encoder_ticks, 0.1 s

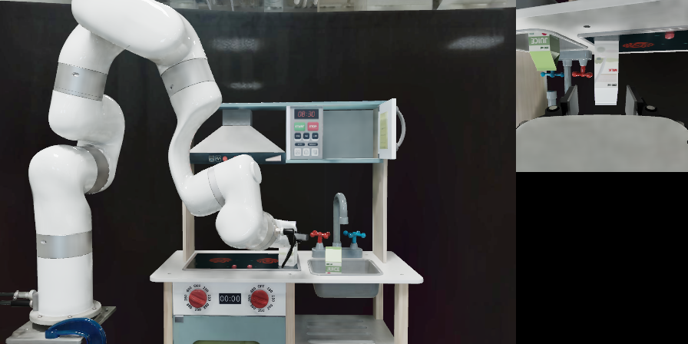R joints -13 14 3 35 91 73 22, 408 159 82, 28 92 -26, -96 29 0, 54. Camera 385 -857 269, -3 100 -4, 100 3 -1
1902,2209,2080,2450,3079,2879,2298,54

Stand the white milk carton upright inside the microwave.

1925,2200,2099,2440,3109,2843,2298,55
